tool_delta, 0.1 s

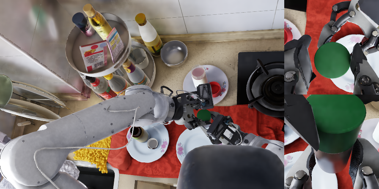R -65 985 254, -77 23 59, 60 -1 80, 44. L -58 916 255, 66 75 6, 8 0 -100, 44. Camera 1131, -26 90 34, 96 28 0

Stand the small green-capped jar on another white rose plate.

R502501505485499504456 L499494497509500490456
